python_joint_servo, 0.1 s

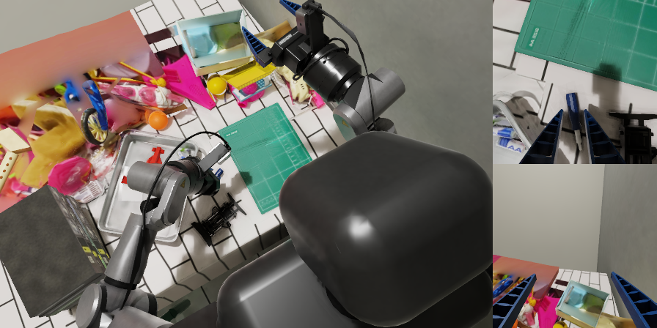R joints -15 -19 -1 -139 168 -58 100, 502 -176 409, 97 21 -9, 21 -98 -1, 101. L joints -33 37 -39 -99 -122 -70 -58, 352 61 49, 11 -45 -89, -97 -24 0, 28. Camera 97 95 1004, 24 -13 -96, -49 -87 0
right.servo_j([-0.270, -0.339, -0.020, -2.433, 2.926, -1.007, 1.751])
right.gripper.move(0.101)
left.servo_j([-0.575, 0.641, -0.684, -1.736, -2.136, -1.216, -1.014])
left.gripper.move(0.028)

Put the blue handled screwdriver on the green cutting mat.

left.servo_j([-0.585, 0.652, -0.708, -1.728, -2.135, -1.199, -1.027])
